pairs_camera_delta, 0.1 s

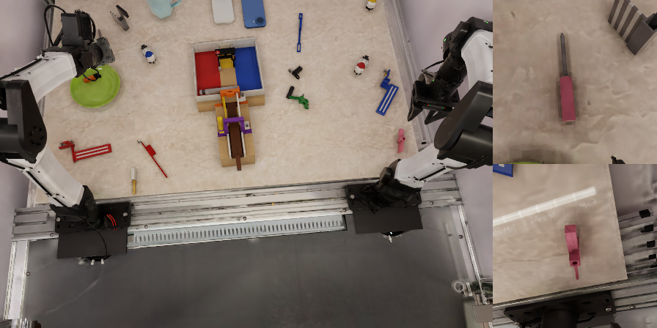R 451 -121 860, -7 56 83, 98 21 -6, 42. L -434 -332 973, -17 -39 91, 96 -28 6, 44. Camera 912, 0 -28 -96

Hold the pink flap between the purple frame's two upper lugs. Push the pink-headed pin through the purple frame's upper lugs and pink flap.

R: grip=+1 | L: position x=-6 y=-6 z=-3 rotation rx=+0.3 ry=-0.9 rz=-1.1 grip=+1
